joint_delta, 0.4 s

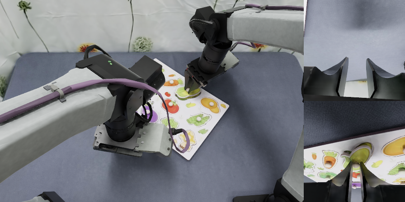R joints 18 117 82 -52 -1 80, 351 -95 31, 5 3 -100, -88 -48 -6, 13. L joints -42 80 55 -66 0 63, 169 142 94, -2 1 -100, -97 26 2, 33. Camera -8 72 584, 50 -7 -86, -7 -100 4

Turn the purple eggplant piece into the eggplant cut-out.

R498498495502500488487 L500500500500500500501
